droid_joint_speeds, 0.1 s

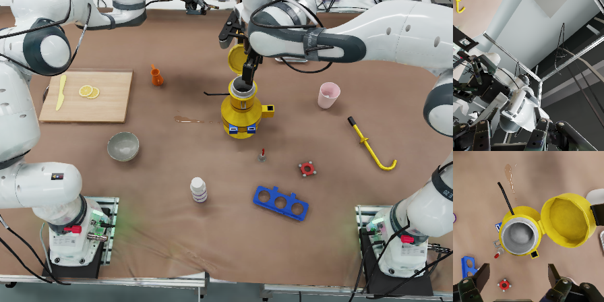R joints 36 13 15 -96 -4 108 -17, 397 -45 312, -2 0 -100, 94 -34 -2, 84. L joints 6 43 -31 -77 -77 82 -18, 541 71 473, -51 -83 20, 63 -22 74, 52. Camera -285 17 1158, 44 2 -90, 3 -100 -1

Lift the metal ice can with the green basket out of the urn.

[0.04, 0.03, 0.02, 0.01, -0.04, 0.05, -0.02, 0.01, 0.01, -0.01, -0.02, 0.01, 0.06, 0.02, -0.04, 0.39]
